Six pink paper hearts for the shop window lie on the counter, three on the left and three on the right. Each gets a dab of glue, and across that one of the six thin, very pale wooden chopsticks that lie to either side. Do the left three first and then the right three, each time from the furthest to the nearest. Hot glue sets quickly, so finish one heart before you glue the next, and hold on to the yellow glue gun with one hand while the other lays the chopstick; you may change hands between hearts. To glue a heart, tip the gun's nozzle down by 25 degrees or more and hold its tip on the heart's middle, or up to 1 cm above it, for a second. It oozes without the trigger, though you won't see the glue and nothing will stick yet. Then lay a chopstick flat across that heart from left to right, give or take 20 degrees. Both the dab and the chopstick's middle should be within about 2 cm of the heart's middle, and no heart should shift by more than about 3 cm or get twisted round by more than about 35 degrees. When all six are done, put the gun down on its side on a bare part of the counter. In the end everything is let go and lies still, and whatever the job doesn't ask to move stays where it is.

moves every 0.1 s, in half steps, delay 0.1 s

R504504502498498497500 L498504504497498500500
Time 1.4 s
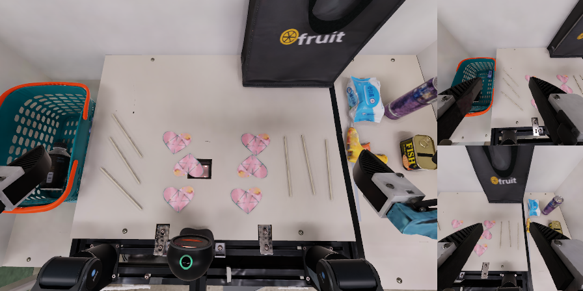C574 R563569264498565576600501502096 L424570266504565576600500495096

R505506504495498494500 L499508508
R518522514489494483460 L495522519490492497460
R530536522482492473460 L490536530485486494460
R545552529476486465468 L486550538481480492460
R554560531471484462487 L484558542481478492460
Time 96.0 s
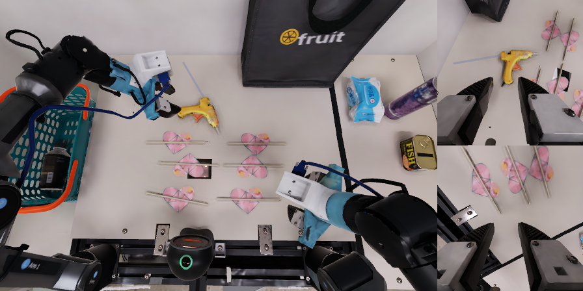C574 R547626251491598515546490588049 L468627317549586514531498405049

L495498496
hold
hold
hold
hold
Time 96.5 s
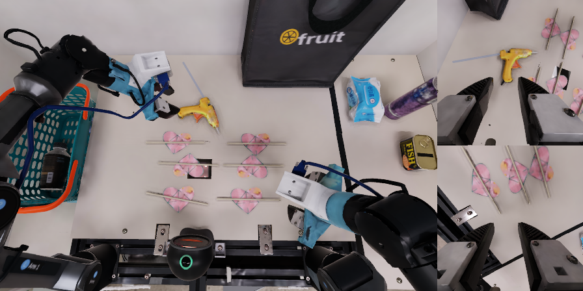C574 R547626251491598515546490588049 L467627317548587513531498405049

hold
hold
hold
hold
hold
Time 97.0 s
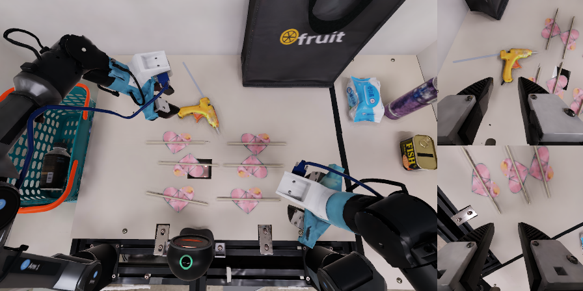C574 R547626251491598515546490588049 L467627317548587513531498405049

hold
hold
hold
hold
hold
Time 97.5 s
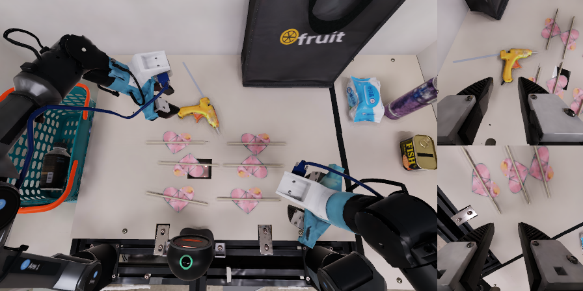C574 R547626251491598515546490588049 L467627317548587513531498405049

done
